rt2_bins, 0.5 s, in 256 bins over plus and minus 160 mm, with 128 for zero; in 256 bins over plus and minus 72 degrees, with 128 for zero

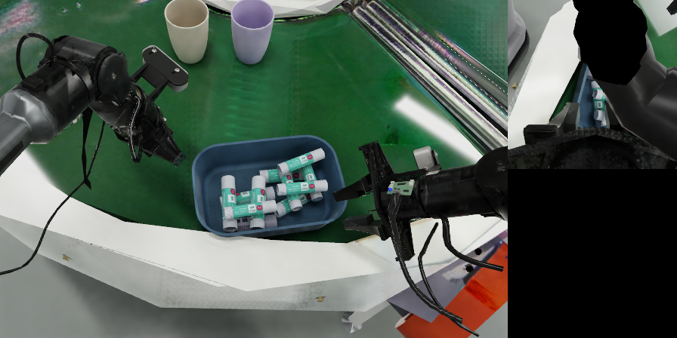R 257 -175 136, 20 62 -76, 81 33 48, 28. L 371 104 132, 18 -18 -97, 70 71 0, 27. Camera 3 2 730, 47 -7 -88, -3 -100 6

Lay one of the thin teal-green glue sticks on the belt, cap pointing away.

0 130 131 100 129 128 129 174 128 128 127 128 128 128 174
